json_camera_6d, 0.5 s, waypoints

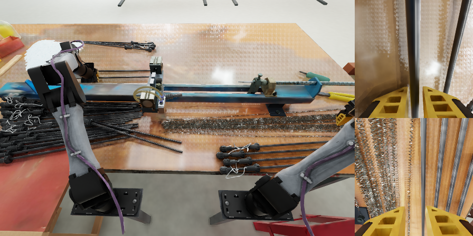R 579 29 540, -2 58 82, 6 82 -57, 17. L -441 -220 848, 2 1 100, -2 -100 1, 11. Camera 551, -1 -61 -80
{"right": {"position": [0.579, 0.029, 0.540], "rotation": [0.998, -0.035, 0.053, 0.059, 0.817, -0.574], "gripper": 0.017}, "left": {"position": [-0.441, -0.220, 0.848], "rotation": [-1.000, 0.018, 0.020, -0.017, -1.000, 0.010], "gripper": 0.011}}

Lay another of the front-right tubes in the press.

{"right": {"position": [0.598, 0.066, 0.569], "rotation": [0.996, -0.073, 0.048, 0.087, 0.795, -0.600], "gripper": 0.017}, "left": {"position": [-0.440, -0.227, 0.834], "rotation": [-1.000, 0.007, 0.015, -0.008, -1.000, -0.011], "gripper": 0.028}}
